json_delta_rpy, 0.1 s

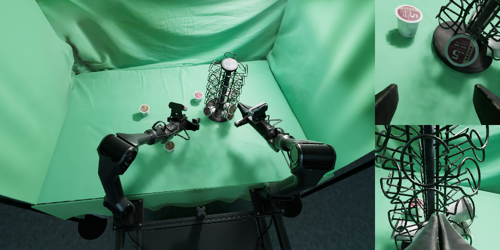R 362 -218 178, 88 45 -16, 45 -89 0, 0. L 373 -2 85, 61 -58 -54, -51 -81 29, 74. Camera -163 46 991, 48 -3 -87, -8 -100 -1

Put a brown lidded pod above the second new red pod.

{"left": {"position": {"x": -3.5, "y": 5.9, "z": 0.3}, "rotation": {"roll": 0.5, "pitch": 3.2, "yaw": 2.1}}}
